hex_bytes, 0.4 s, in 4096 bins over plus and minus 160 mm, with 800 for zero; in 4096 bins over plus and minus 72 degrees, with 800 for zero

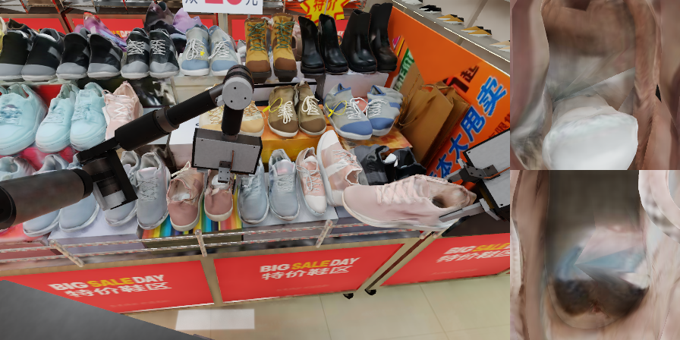R 408 410 305, -50 86 10, 19 0 98, 74. L -77 506 405, -18 97 -14, -98 -19 -5, 67. Base. Head 13 47. Camera 638, 2 73 68, 100 -3 0

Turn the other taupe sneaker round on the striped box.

80080080080080080098274978DAB27F68087FDAF0800800800800800
